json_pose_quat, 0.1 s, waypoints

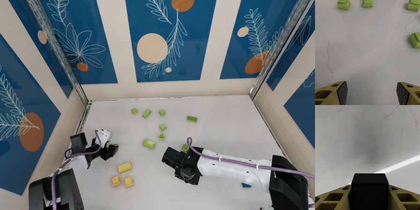R 202 -37 61, 19 -6 -98, -41 -91 -2, 31. L 366 315 81, 68 -47 -56, -57 -82 1, 55. Camera -56 76 814, 68 0 -74, -2 -100 -3
{"right": {"position": [0.202, -0.037, 0.061], "rotation": [0.010, 0.972, -0.212, 0.099], "gripper": 0.031}, "left": {"position": [0.366, 0.315, 0.081], "rotation": [0.143, 0.845, -0.259, 0.446], "gripper": 0.055}}

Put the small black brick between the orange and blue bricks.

{"right": {"position": [0.198, -0.026, 0.041], "rotation": [0.025, 0.971, -0.216, 0.101], "gripper": 0.000}, "left": {"position": [0.365, 0.314, 0.080], "rotation": [0.142, 0.846, -0.259, 0.444], "gripper": 0.056}}
